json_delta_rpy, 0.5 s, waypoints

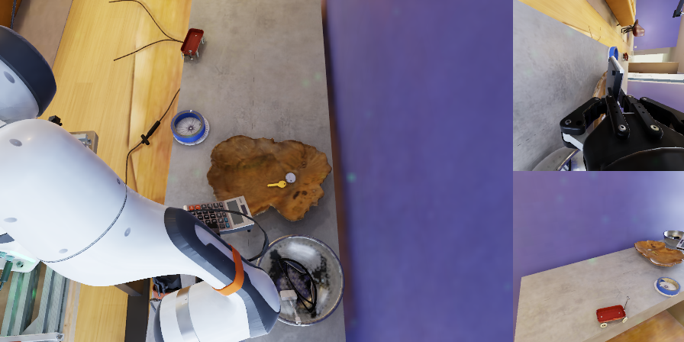R 413 -49 129, -7 88 -46, 7 47 88, 16. Camera 492 -321 937, 3 45 -89, 100 -7 0

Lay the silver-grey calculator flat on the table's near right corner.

{"arm": {"position": {"x": -66.9, "y": -134.9, "z": -36.3}, "rotation": {"roll": -5.3, "pitch": -13.8, "yaw": 2.4}, "grip": 0.00}}
